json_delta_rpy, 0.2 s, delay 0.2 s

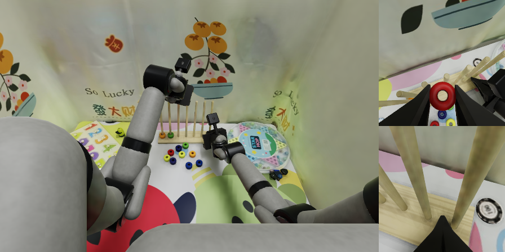R 632 -26 38, 80 29 -53, 34 -94 0, 0. L 621 80 255, 67 -23 -71, -35 -94 -2, 26. Base. Camera 67 60 667, 70 0 -71, 0 -100 1

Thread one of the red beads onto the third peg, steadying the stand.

{"right": {"position": {"x": 0.2, "y": -0.1, "z": -4.5}, "rotation": {"roll": 0.0, "pitch": 0.2, "yaw": 0.0}}, "left": {"position": {"x": 8.9, "y": 3.9, "z": 1.2}, "rotation": {"roll": -0.2, "pitch": -0.6, "yaw": -0.1}, "grip": 0.24}}
